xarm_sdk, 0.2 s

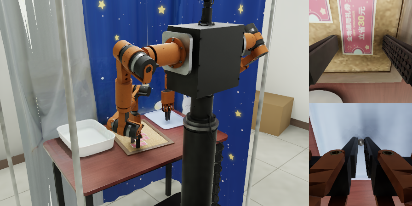R 508 -262 41, 0 0 -100, -19 -98 1, 9. L 384 99 18, 0 0 -100, -98 21 0, 61. Camera -815 964 804, 72 -60 -34, -64 -77 0
right.set_servo_cartesian([508.2, -262.1, 40.7, 179.7, 0.1, -10.9])
right.set_gripper_position(106)
left.set_servo_cartesian([384.2, 98.9, 17.7, 179.9, -0.3, -102.1])
left.set_gripper_position(719)

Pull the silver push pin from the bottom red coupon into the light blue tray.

right.set_servo_cartesian([513.0, -275.5, 29.1, 180.1, -0.2, -11.0])
right.set_gripper_position(56)
left.set_servo_cartesian([385.6, 99.6, 18.9, 180.1, -0.3, -101.8])
left.set_gripper_position(735)
